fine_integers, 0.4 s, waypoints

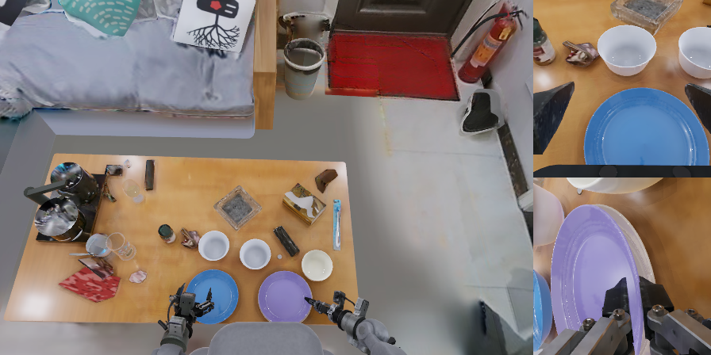R 292 -176 31, 47 62 -63, -8 -68 -72, 11. L 304 218 196, 81 -11 -57, -15 -99 -2, 88. Camera 52 11 1510, 46 -2 -89, 1 -100 2
29240,-17624,3087,-22896,3350,-5273,1143,30356,21750,19575,27313,-2188,14267,8820

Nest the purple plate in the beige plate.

28349,-18821,5094,-23228,3458,-5332,1175,30356,21750,19575,27313,-2188,14267,8820
